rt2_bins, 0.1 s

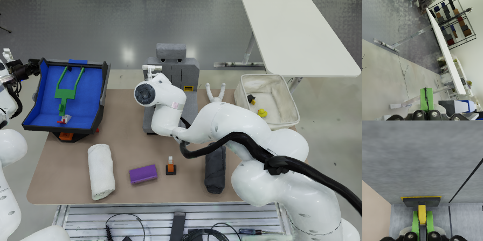R 680 93 110, 68 -1 -73, -1 -100 0, 8. L 847 624 144, 68 -72 -14, -25 -40 88, 0. Camera 0 2 897, 55 -3 -83, -2 -100 3

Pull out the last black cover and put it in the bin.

0 119 128 129 128 128 128 255 128 128 136 135 121 126 254
